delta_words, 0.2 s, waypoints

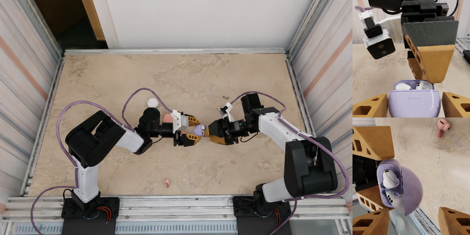R 116 838 394, -86 50 -4, 50 86 1, 44. L 72 831 415, 100 9 3, 3 0 -100, 49. Camera 962, -1 87 49, 100 1 0

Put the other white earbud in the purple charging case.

R right 5 up 27 away 15 tipnear 1 open 16 L up 1 tipaway 0 close 43
